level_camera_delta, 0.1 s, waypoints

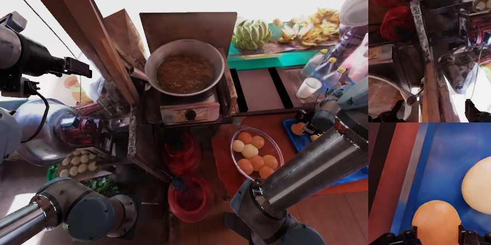R 594 813 368, -1 100 0, 32 0 -95, 54. L -334 329 341, 4 87 49, -99 -1 10, 87. Camera 843, -4 89 46, 100 5 0

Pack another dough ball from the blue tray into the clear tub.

R500479501500500500501 L500500500500500500501
